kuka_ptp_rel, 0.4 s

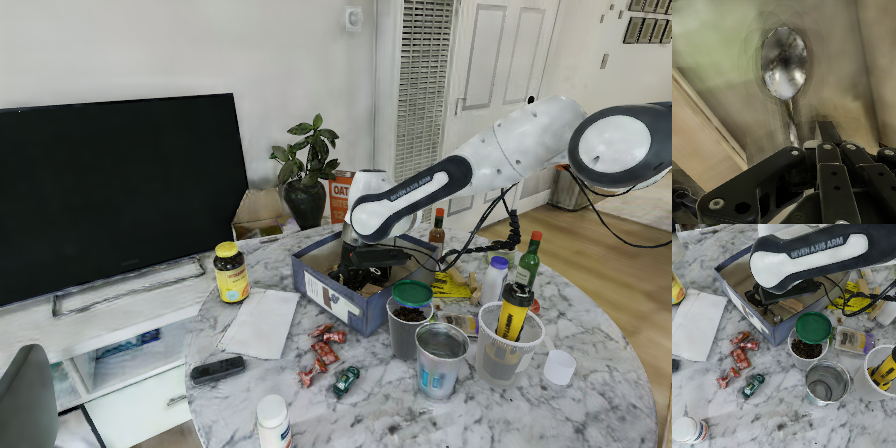R joints -7 71 18 -60 -6 133 20, 765 95 23, 3 22 -98, 30 93 22, 0. Camera 267 607 601, 65 -62 -45, -70 -71 -2

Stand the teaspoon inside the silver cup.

PTP_REL {A1 -3.05, A2 -2.39, A3 4.15, A4 -1.19, A5 -8.30, A6 -0.17, A7 -32.12}
GRIP(22.0)
